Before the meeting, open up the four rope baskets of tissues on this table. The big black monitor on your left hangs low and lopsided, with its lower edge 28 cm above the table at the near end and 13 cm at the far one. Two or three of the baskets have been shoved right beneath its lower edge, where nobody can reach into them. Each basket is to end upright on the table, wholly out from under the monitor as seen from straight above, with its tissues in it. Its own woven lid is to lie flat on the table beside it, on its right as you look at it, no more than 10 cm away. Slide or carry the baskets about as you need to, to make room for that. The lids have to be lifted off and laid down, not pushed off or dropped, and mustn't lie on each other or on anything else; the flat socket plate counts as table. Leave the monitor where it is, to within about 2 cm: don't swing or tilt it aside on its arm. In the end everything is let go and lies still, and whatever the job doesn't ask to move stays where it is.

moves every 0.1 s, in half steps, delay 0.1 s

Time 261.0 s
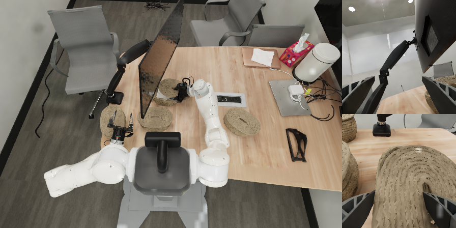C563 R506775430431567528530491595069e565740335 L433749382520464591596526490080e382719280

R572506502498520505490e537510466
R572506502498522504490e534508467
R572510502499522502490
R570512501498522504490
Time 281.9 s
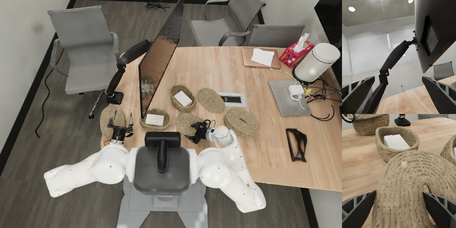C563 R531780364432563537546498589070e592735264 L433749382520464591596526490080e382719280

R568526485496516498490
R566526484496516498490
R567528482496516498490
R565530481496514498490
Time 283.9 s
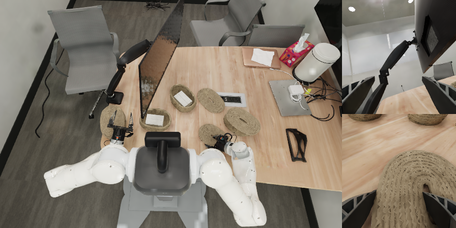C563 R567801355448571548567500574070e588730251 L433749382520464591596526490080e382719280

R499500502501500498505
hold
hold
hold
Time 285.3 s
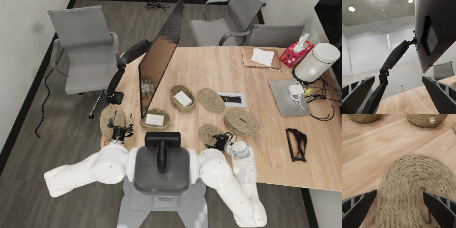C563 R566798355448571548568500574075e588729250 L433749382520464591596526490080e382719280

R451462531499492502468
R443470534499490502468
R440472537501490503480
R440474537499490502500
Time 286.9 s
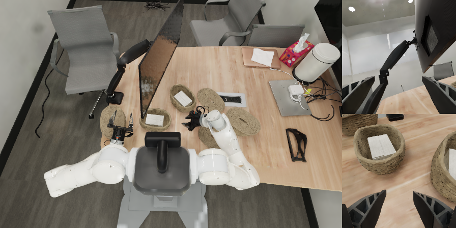C563 R522779382436571530545503589043e593741291 L433749382520464591596526490080e382719280

R440488537502488501500
R442490536502490501500
R442492536500490500500
R441494535500490500500
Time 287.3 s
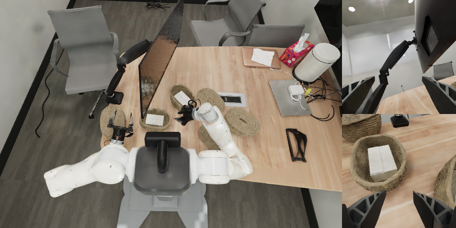C563 R510776389434570526538502592043e587744304 L433749382520464591596526490080e382719280

R440496537501490498500
R442500536501490498500
R466500522500494500500
R470502517500494500500
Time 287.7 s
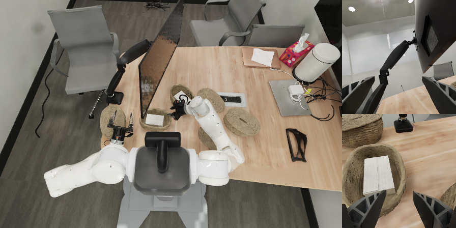C563 R499776396433571522532501595043e580745316 L433749382520464591596526490080e382719280

R467502520
R464500521502494501500
R479502513
R482502510
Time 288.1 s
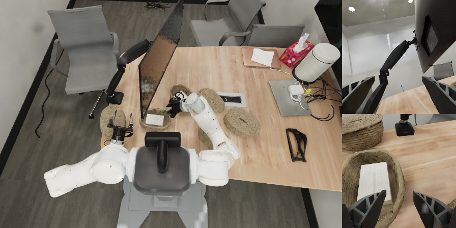C563 R493776400432570520529501596043e576745321 L433749382520464591596526490080e382719280

R482502510
R484502510501498498500
R487502509
R487502509
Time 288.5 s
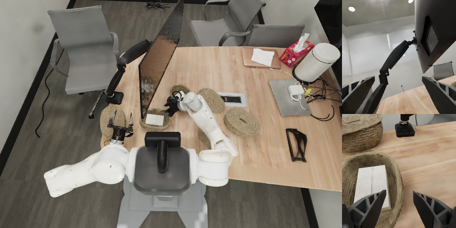C563 R490776402432571520529500596043e574745323 L433749382520464591596526490080e382719280

R488502508500498500500
R488502508
R490500507
R494500504
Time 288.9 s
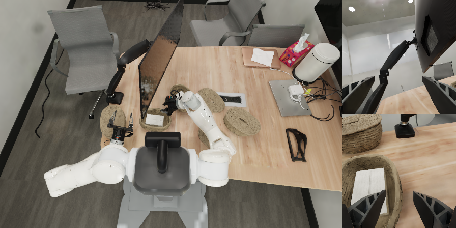C563 R487776403432570519528501596043e572745325 L433749382520464591596526490080e382719280

hold
hold
hold
R486514502501498498500
R472524503
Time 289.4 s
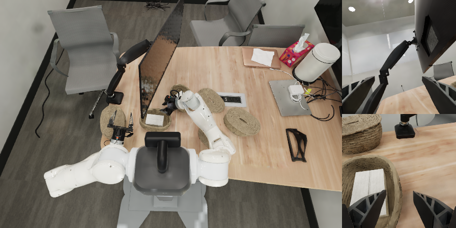C563 R486777404432571519528500596043e571745326 L433749382520464591596526490080e382719280

R478518501
R493520501
R501526503
R499530497
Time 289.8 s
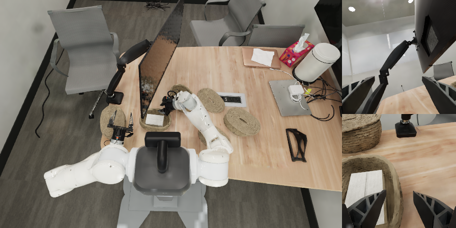C563 R483781405432571519527500596043e568745326 L433749382520464591596526490080e382719280

R500522496
R499516497
R501516498
R501518498
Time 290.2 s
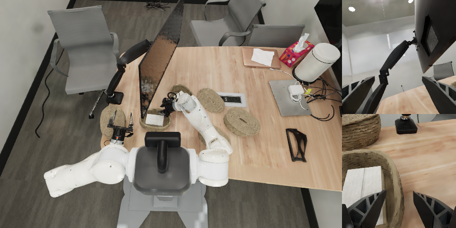C563 R483784404432571519527500596043e567746326 L433749382520464591596526490080e382719280

R501518498
R499518497
R499514497
R499508497500498500460
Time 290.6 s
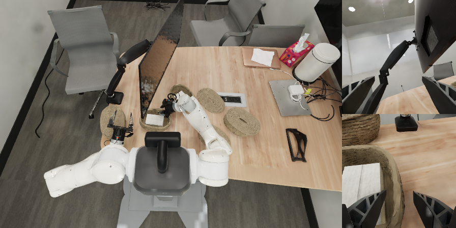C563 R483787404432571519527500596043e567747325 L433749382520464591596526490080e382719280

R501502498500500500460
R501502498500500500471
R501502498500500500486
R501502498499500502486
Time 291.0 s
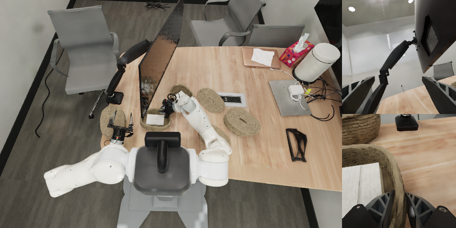C563 R483788404432571519527499596015e567747325 L433749382520464591596526490080e382719280

R501502498499500502486
hold
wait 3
R503486497
R506472496498502499490
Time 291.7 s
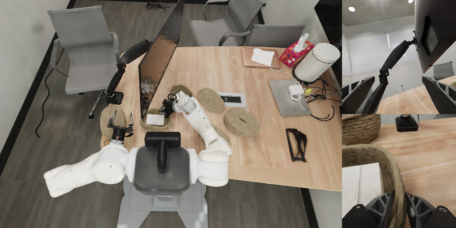C563 R483788404432570519527500596015e568747324 L433749382520464591596526490080e382719280

R523468488502508501490
R539472480505512502490
R553486471504516502490
R553486469503518503490
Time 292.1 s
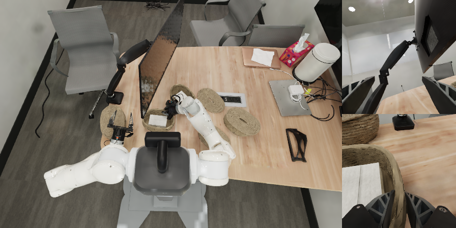C563 R490785400434571524534500594015e572748318 L433749382520464591596526490080e382719280

R555488470503520503490
R555490470502522501490
R554488467502524501490
R556488468504524502490
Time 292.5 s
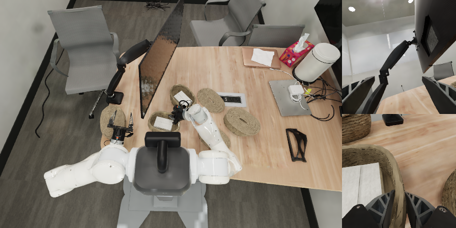C563 R502785394438571534548500588015e578750304 L433749382520464591596526490080e382719280

R556490468504524502490
R558490469502524501490
R556488468501524503490
R557488471502524501490
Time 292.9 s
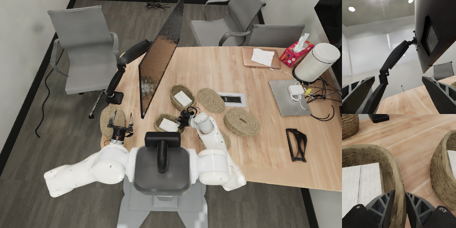C563 R514784387444570544562500578015e581750288 L433749382520464591596526490080e382719280

R555490470502520501490
R549490474502518501490
R534490482502512501490
R525494487502508501490
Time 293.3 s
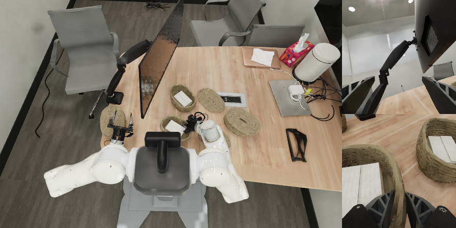C563 R525784381451571551573500569015e581748274 L433749382520464591596526490080e382719280

R525498489502508501490
R524500491502508501490
R518496495503506499490
R512494499
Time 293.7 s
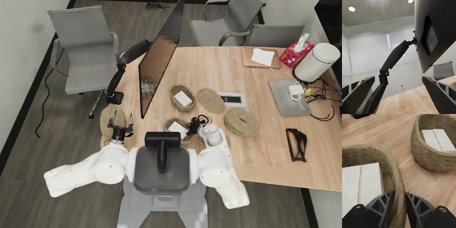C563 R530785378454571554576500565015e580747268 L433749382520464591596526490080e382719280

R504498502
R501504503
R501508503502502501490
R501508503
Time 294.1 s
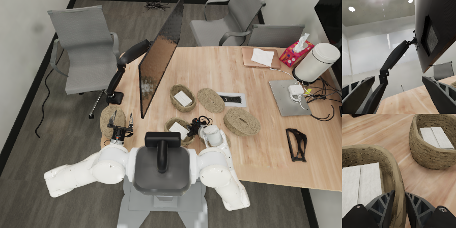C563 R531787377455571554577500564015e580746267 L433749382520464591596526490080e382719280

R501508503
R498502504502502501516
R499500502500502500516
R500500500500500500514
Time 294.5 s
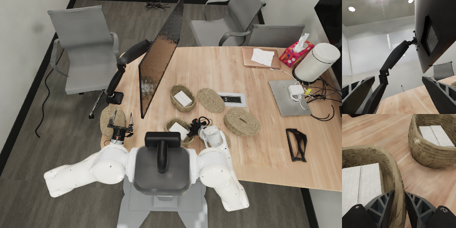C563 R531788377455570555578500563022e579746266 L433749382520464591596526490080e382719280

hold
hold
R500496504
R500498504
hold
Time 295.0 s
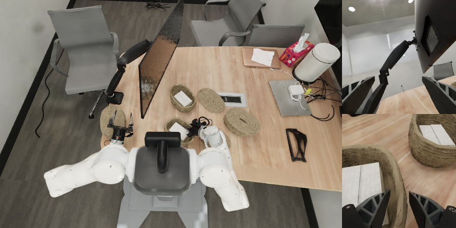C563 R531788377455570555578500563030e579746266 L433749382520464591596526490080e382719280

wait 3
R500482500
R500466500
R502448501
R504440502
